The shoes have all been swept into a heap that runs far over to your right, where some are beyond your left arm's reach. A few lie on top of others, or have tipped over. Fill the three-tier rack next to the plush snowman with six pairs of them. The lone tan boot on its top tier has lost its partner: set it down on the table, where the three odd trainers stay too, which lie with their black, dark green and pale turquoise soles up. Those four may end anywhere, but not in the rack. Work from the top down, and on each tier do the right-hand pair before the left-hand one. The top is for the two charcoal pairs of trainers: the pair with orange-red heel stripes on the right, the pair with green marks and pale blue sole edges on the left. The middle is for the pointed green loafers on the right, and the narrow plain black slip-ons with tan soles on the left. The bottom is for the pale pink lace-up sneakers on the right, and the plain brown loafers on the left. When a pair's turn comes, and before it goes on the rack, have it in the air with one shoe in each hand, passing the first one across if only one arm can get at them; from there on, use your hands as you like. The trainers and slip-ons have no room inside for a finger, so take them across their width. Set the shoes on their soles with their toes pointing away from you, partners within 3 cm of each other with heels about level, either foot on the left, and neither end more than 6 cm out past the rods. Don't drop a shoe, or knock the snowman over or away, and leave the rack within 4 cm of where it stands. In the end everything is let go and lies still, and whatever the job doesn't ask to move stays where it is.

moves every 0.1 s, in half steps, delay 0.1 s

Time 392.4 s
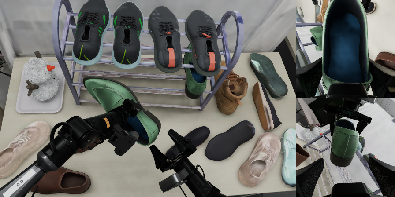C563 R524688311434483574547414522099 L502679325550568553443572461084

R496498496
R496498497
hold
hold
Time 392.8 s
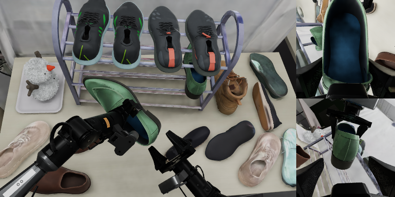C563 R523687310433482572546414521099 L502679325550568553443572461084

hold
R495504507
R490504512497498504500
R484504517496496506500
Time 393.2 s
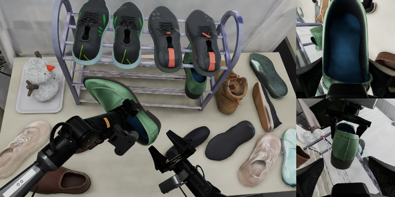C563 R523688311433482572547414522099 L502679325550568553443572461084

R480500522496496506500
R472494528499496507500
R466486535501498506500
R475484526501498506500
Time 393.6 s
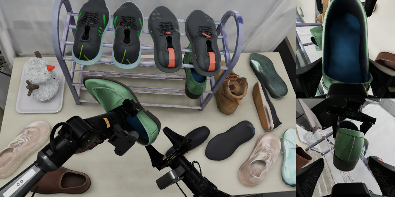C563 R519689315432484571547416526099 L502679325550568553443572461084

R477484525
R478484522
R477484525
R480486522
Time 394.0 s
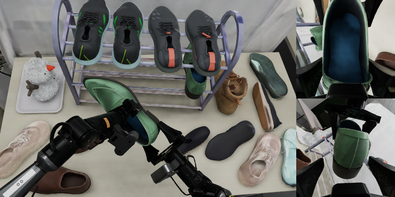C563 R516689319431484571548416527099 L502679325550568553443572461084

R483486520
R484486517
R484488517
R484488517
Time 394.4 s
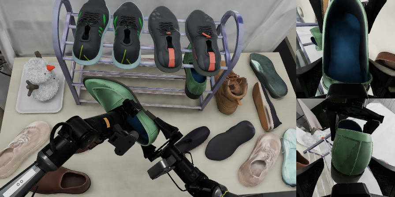C563 R513688321431484571548416527099 L502679325550568553443572461084

R486488516
R490488512
R493490508
R496492506
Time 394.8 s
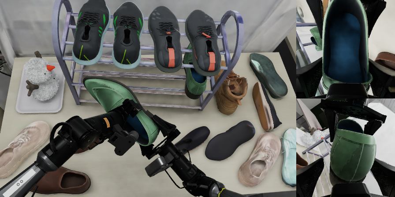C563 R512688322431484571548416527099 L502679325550568553443572461084

R496492504
R496490504504500503460
R496492504504500503460
R497492504503500501460
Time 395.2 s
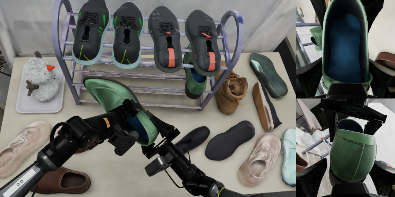C563 R512687323432483571549417526075 L502679325550569553443572461084

R496498500502500499460
R497498499502500499460
R497498499502500499460
R498496501502500499460
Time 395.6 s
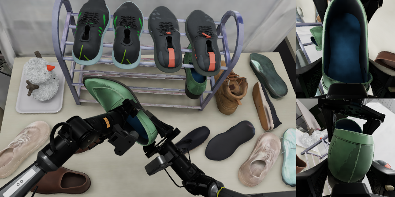C563 R512687323432483571549417527071 L502679325550568553443572461084

R498498501502500499460
hold
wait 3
L500502500499500498518
L500502500499500498518
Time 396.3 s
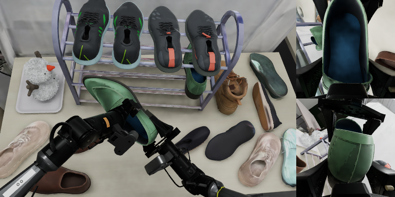C563 R512687324432483572549417526071 L502679326550568553443572461086

L502502499500500500514
R502494499 L496506497
R501494497 L496508497
R501496497 L496508497
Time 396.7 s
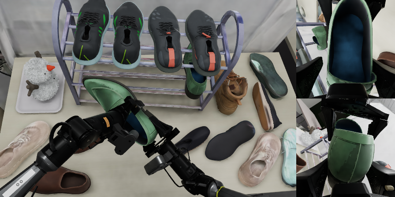C563 R512688324432483572547416525071 L502678326551567554444574462100

R502496499 L496506497
R502496499 L487494487
R502496499 L476484479
R501496502 L468472472
R502498504500502500490 L466472472
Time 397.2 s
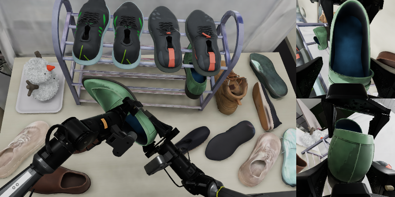C563 R511688323432484571547416527071 L500674323552566554444574462100

R502496504 L466476477
R503496505 L475486486496500504500
R505490506504504503490 L478498487495500507500
R505484506505504506490 L478508488493500508500
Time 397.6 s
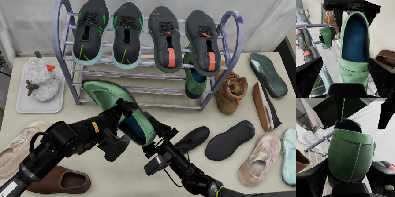C563 R511690323431487571545415528071 L497668319553564555446576464100

R505484506505504506490 L479510490493500508500
R505484506504504507490 L480508492493500508500
R505482506504504507490 L480508492495500507500
R506480508504504507490 L482508491495500507500
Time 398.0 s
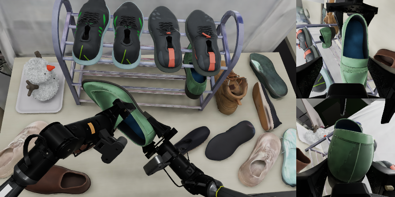C563 R511691324431488571544415528071 L495666318553565555445575463100

R506480508504504507490 L482510491495500507500
R506480508505504509490 L486514494493500508500
R505478506506504508490 L488518499493500508500
R507476505506504508490 L491520500495500507500
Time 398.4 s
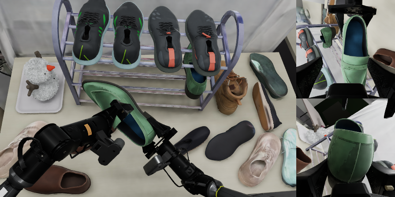C563 R511692324431489571543415529071 L494664316553565555445575464100

R507476505506504508490 L492522502495500507500
R504480504505502506490 L492522502495500507500
R504484503504502504490 L492522502495500507500
R501490502 L494520501494500505500
